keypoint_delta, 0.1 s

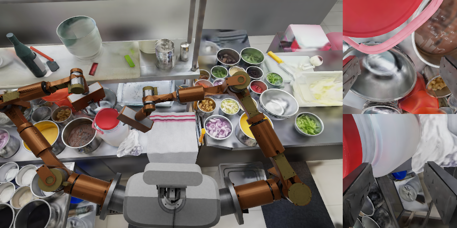R -221 900 466, -48 86 17, 82 51 -25, 37. L -415 870 557, -12 99 5, -77 -7 -63, 60. Camera 1154, 0 86 51, 100 0 0

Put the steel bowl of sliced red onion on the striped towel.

R547495510540529496541507498 L464464497522505464542499492
